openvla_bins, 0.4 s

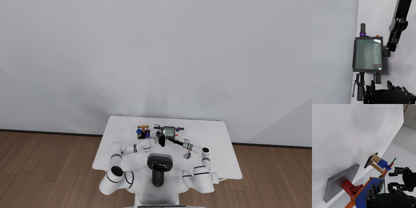R 147 346 1189, -80 -17 57, -54 -20 -82, 36. L 32 305 1187, 30 1 95, -3 100 0, 37. Camera 1281, 0 -63 -78

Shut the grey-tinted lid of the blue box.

139 130 120 128 128 128 164 128 128 128 128 128 128 159
